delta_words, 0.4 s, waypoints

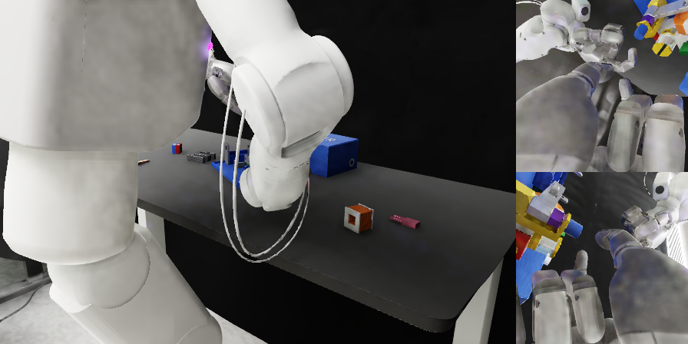R 23 243 969, -49 12 86, -87 -8 -48, 24, tips -41 -83 195, -38 -112 194, -19 -80 97, 0 -82 92, 20 -87 81. L -21 169 1012, 30 78 -55, 87 1 49, 15, tips -40 88 193, -38 109 193, -17 78 100, 1 80 93, 21 82 84. Camera 347, 0 30 95, 100 0 0

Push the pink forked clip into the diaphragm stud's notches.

R right 6 up 12 near 11 tipaway 0 open 8t498503501i499496501m500500500l500500500 L right 0 open 1t500501500r500500500
